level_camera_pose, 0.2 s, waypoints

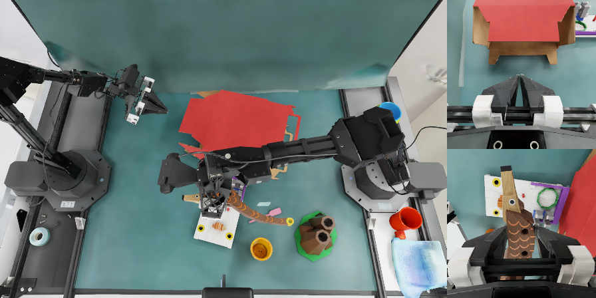R -21 722 207, -1 100 1, 12 -1 99, 38. L -199 812 514, 87 44 -21, -24 3 -97, 0. Camera 906, -1 91 42, 100 1 0
R495680302499600501512499599038 L450703379587544479476503403000

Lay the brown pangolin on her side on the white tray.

R495681302500600501521499598000 L451707376588542477475500403000
